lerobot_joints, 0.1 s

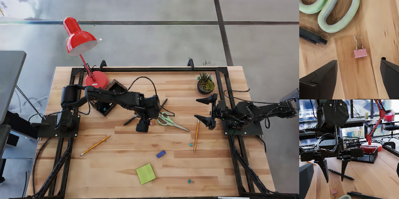R joints 9 1 1 2 23 3, 30 -220 192, 24 97 1, 97 -24 -7, 80. L joints 5 116 82 -37 6 16, 23 10 48, -7 -33 -94, -98 20 1, 39. Camera -305 23 1026, 42 -2 -91, -2 -100 1
{"right_j1.pos": 9.1, "right_j2.pos": 1.4, "right_j3.pos": 0.6, "right_j4.pos": 1.9, "right_j5.pos": 22.9, "right_j6.pos": 3.4, "right_grip.pos": 100, "left_j1.pos": 5.1, "left_j2.pos": 116.1, "left_j3.pos": 81.7, "left_j4.pos": -36.5, "left_j5.pos": 5.8, "left_j6.pos": 15.7, "left_grip.pos": 49}

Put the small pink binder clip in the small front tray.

{"right_j1.pos": 9.1, "right_j2.pos": 1.4, "right_j3.pos": 0.6, "right_j4.pos": 1.9, "right_j5.pos": 22.9, "right_j6.pos": 3.4, "right_grip.pos": 100, "left_j1.pos": 4.6, "left_j2.pos": 116.8, "left_j3.pos": 81.7, "left_j4.pos": -35.9, "left_j5.pos": 5.1, "left_j6.pos": 13.5, "left_grip.pos": 50}
